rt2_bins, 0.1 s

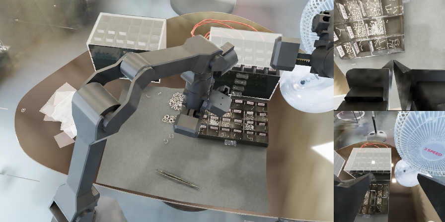R 356 -232 276, 77 -1 -64, -1 -100 0, 85. L 301 -2 53, -2 2 -100, -99 16 2, 0. Camera -119 -1 702, 55 9 -83, 16 -99 0

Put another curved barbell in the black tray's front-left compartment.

0 128 128 128 128 128 128 3 126 121 127 129 128 137 255
